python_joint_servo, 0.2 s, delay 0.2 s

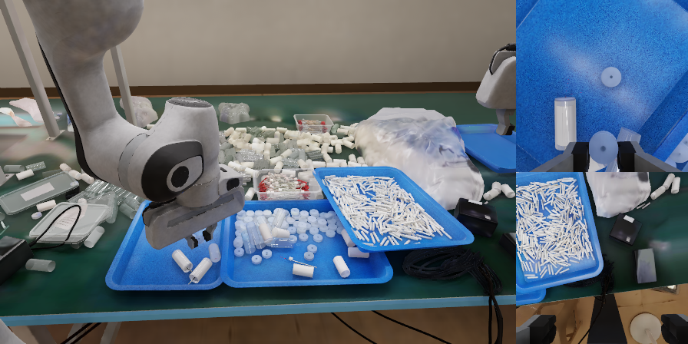R joints 1 -38 0 -159 0 120 46, 324 -391 302, -3 0 -100, 0 -100 0, 78. L joints -67 13 22 -159 -19 168 -26, 283 169 59, -2 4 -100, 71 -70 -4, 21. Camera -168 14 498, 85 7 -52, 8 -100 0
right.servo_j([0.020, -0.662, 0.008, -2.779, 0.003, 2.087, 0.803])
right.gripper.move(0.078)
left.servo_j([-1.164, 0.219, 0.385, -2.774, -0.334, 2.926, -0.459])
left.gripper.move(0.021)

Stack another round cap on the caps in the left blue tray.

left.servo_j([-1.019, 0.292, 0.316, -2.737, -0.380, 3.009, -0.330])
left.gripper.move(0.019)
